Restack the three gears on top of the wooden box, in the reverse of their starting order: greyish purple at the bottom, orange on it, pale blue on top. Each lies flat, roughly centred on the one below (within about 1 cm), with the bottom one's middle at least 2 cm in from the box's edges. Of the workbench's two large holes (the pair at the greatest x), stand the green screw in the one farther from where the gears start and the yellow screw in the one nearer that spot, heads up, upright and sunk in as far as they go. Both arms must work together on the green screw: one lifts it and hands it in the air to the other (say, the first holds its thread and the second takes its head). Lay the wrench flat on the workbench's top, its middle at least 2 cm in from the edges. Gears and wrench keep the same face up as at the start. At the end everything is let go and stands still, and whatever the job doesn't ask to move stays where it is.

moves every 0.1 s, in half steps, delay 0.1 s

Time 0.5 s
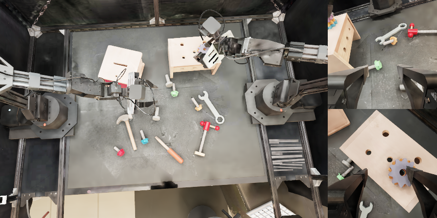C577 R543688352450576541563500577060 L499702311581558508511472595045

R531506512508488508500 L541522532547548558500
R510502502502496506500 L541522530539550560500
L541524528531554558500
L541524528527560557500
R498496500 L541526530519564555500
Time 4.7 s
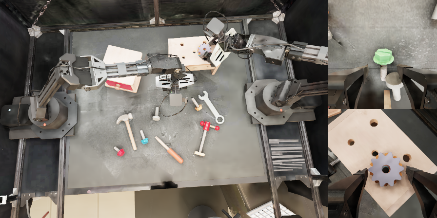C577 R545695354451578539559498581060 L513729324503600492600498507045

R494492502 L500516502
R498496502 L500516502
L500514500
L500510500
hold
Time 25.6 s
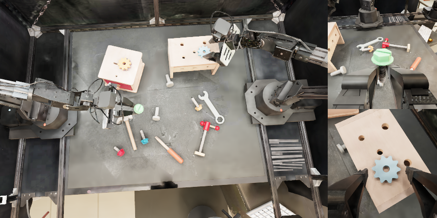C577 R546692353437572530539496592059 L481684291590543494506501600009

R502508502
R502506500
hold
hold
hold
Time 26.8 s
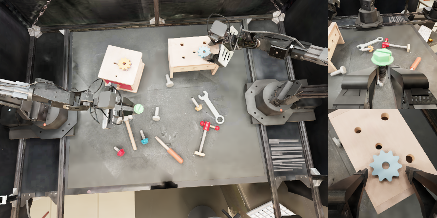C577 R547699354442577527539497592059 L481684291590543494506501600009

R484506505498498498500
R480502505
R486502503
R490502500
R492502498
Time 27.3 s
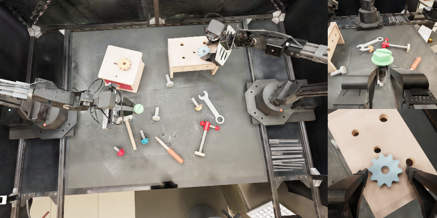C577 R545699355442577526540498592059 L481684291590543494506501600009

R494502498
R494502498
R494502498
R494502498
R494502498
R494502498
R494502498
R494502498
R494502498
R494502498
R494502498
R494502498
R494502498500498498487
R494502498500498498487
R496502500500498498492
R496502500500498500492
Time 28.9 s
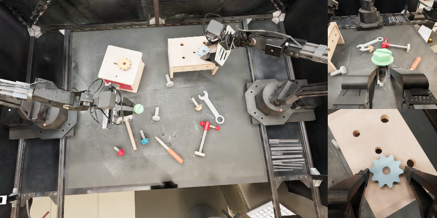C577 R545699355442577526539498592055 L481684291590543494506501600009

R496502500500498500492
R496484500502498504490
R492464500506498508490
R460456494506492508490
R426446490504488508490
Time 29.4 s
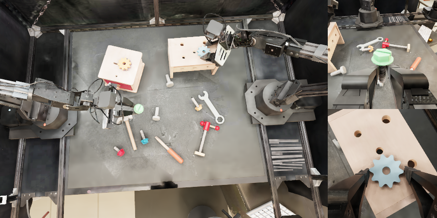C577 R543697355441576526537497593055 L481684291590543494506501600009

R385444482500482506490
R359444477500480502490
R345450477500482502490
R341454474500484502490
R339464476502488502490
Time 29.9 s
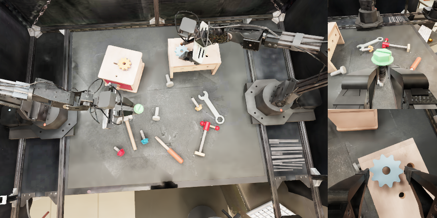C577 R515690351439578516524499597054 L481684291590543494506501600009

R339470476502490502490
R341482476502494502490
R341486474
R353490475504500504490
R365488478504500506490
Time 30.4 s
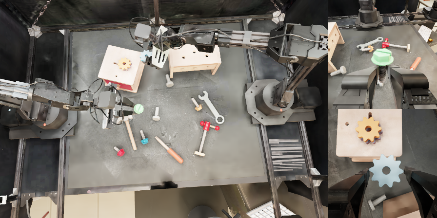C577 R481693346441580514521499598054 L481684291590543494506501600009

R393482481504500506490
R412476488504502508490
R448468492504502508490
R472458495502500510490
R488454497502500510490
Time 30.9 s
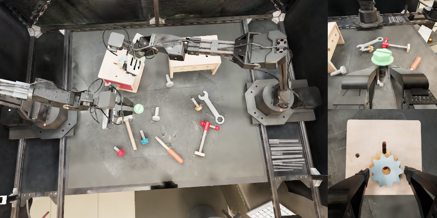C577 R465697344443581515521497598054 L481684291590543494506501600009

R490452500502500510490
R492454500502500510490
R492454500502500510490
R494460498502500508490
R496462498502500508490
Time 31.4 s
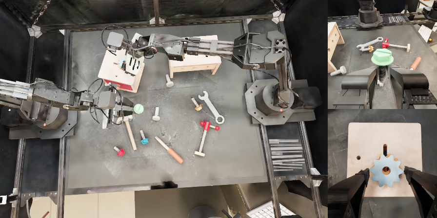C577 R465696344441580515521498598054 L481684291590543494506501600009

R498470498
R498482498
R500494498
hold
hold
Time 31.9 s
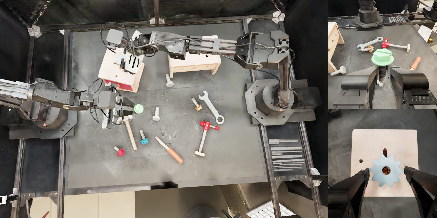C577 R464692344439578515521498598054 L481684291590543494506501600009

hold
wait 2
R502510502
R502518504
R504526502
R504530502
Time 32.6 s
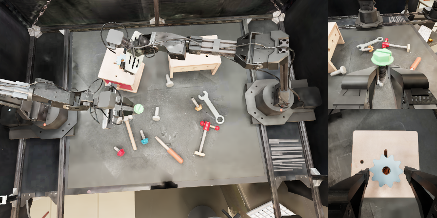C577 R464693344438577515521498598054 L481684291590543494506501600009

R506534504
R506538504
R506534504
R506528504
R506524504
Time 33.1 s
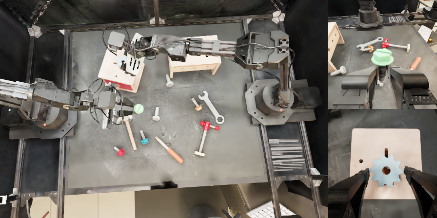C577 R464695343437576515521498598054 L481684291590543494506501600009

R506524504
R506524504498502494514
R506524504498502494507
R506522504498502496505
R502518502
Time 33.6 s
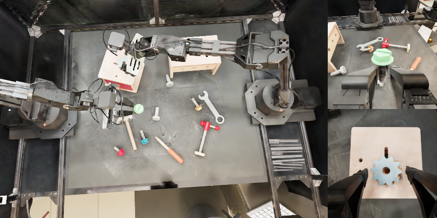C577 R464696343438577515521498598059 L481684291590543494506501600009

R502512504
R500508502
R500484500
R500460500
R508440498498500498500
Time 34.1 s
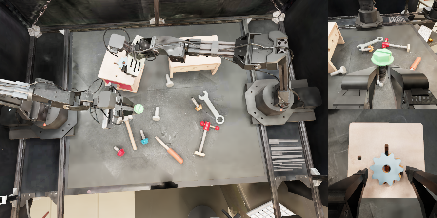C577 R465697343440579515522498598059 L481684291590543494506501600009

R516424493496502498500
R551404480488506493500 L511498521500494500492
R583392472481510487500 L522496539500488500492
R612392461475512481500 L543488570498480500492
R630406454471514475500 L558482589498474498492
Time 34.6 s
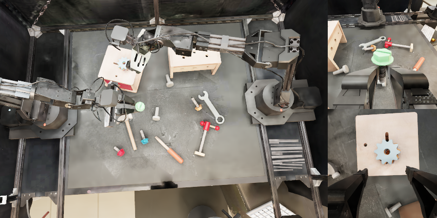C577 R478683339450586509527506596059 L484685296590544499500502600009

R632428456473514473487 L567480607500472498492
R624444458475512475487 L573482616500472496492
R602464465479508479492 L569486611500474496492
R583472472483506483500 L565488605502478496492
R551484482490502490500 L554488581502484498492
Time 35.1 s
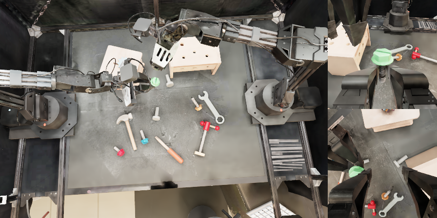C577 R501672330468595496538517591047 L498684319588544517480502598009

R524490491496502496500 L543488564502488498492
R508494498 L524488535500492496492
R504494498 L511486519
R504492500 L506484508
R504492500 L506482506
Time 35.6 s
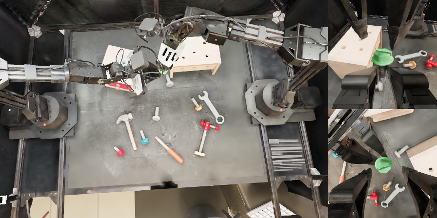C577 R504672330470595495539518590047 L503685327587545522475503597009

R502494498 L506482506
L506484506
L504486504
L502492502
L502494500
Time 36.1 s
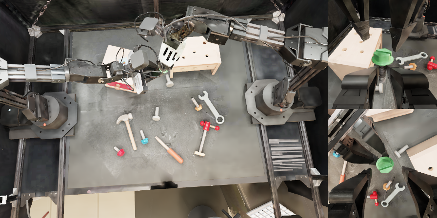C577 R504671329469595495539518590047 L504683327587543522474502597009

L500494500
L500496500
hold
L500496500
hold
R500514496498498498500
R502528490496498496500
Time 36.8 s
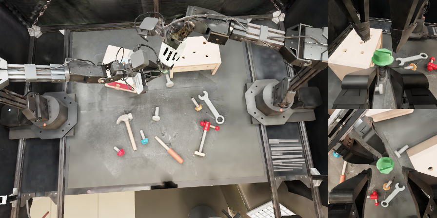C577 R504671329469595494539518590047 L504683327587543522474502597009

R502532490
R498532492
R494530494
R494528494
R494524494
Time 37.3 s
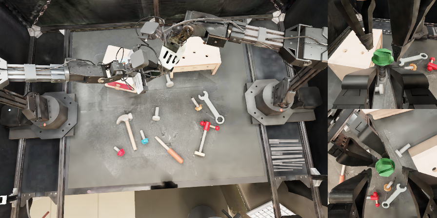C577 R504676329470595493540519590047 L504683327588543522474502597009

R496518496
R496514494
R498514494
R498514494
R498514494
R498512496
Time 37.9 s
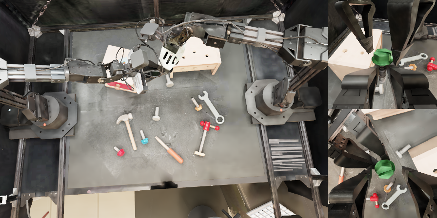C577 R504677329470595493540519590047 L504683327587543522474502597009

R498510496
R498510496
R498508496
R498508496
R498508496
R498508496
R498508496
R498508496
R498508496
R498508496 L502496500
R498508496
R498508496
R498508496
R498508496
R496510496502500498500
R496510496
R496508496
